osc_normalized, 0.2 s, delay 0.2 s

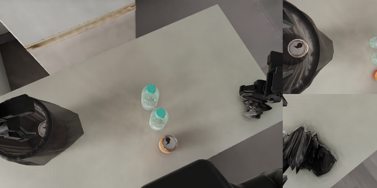R 235 -468 67, 0 0 -100, -59 -81 0, 106. L 407 309 261, -4 -31 -95, -99 14 -1, 72. Camera 157 42 1050, 25 -10 -96, -37 -93 0

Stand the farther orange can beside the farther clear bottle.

[0.000, 0.000, 0.000, 0.000, 0.000, 0.000, -0.99, 0.001, 0.001, -0.061, 0.000, -0.001, 0.005, -0.38]
